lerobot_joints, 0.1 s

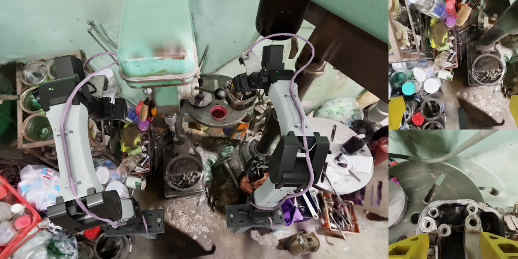R joints -5 92 85 -39 -20 -19, 442 -202 639, 68 28 -68, 38 -92 0, 45. L joints 13 78 97 -82 7 11, 281 268 691, 46 -1 -89, 1 -100 2, 94. Camera -138 14 1245, 52 -3 -85, -6 -100 0
{"right_j1.pos": -5.1, "right_j2.pos": 92.1, "right_j3.pos": 85.3, "right_j4.pos": -39.5, "right_j5.pos": -19.8, "right_j6.pos": -19.3, "right_grip.pos": 48, "left_j1.pos": 13.2, "left_j2.pos": 78.0, "left_j3.pos": 96.7, "left_j4.pos": -82.0, "left_j5.pos": 6.7, "left_j6.pos": 11.2, "left_grip.pos": 100}

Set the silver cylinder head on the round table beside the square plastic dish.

{"right_j1.pos": -5.1, "right_j2.pos": 92.1, "right_j3.pos": 85.3, "right_j4.pos": -39.5, "right_j5.pos": -19.8, "right_j6.pos": -19.3, "right_grip.pos": 90, "left_j1.pos": 13.2, "left_j2.pos": 78.0, "left_j3.pos": 96.7, "left_j4.pos": -82.0, "left_j5.pos": 6.7, "left_j6.pos": 11.2, "left_grip.pos": 100}
